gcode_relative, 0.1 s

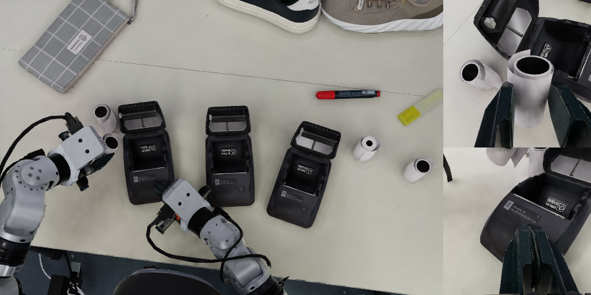R 262 104 43, 52 81 -27, 84 -54 0, 0. L 304 203 93, 61 -42 -67, -72 -66 -24, 26. Camera 55 -44 915, 32 5 -95, 14 -99 0

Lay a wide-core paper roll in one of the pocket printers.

T1 G91 G1 X0.1 Y0.0 Z0.6 A0.0 B0.0 C0.3 S0.0
T2 G91 G1 X0.5 Y-7.4 Z1.3 A3.3 B1.9 C-1.0 S0.0
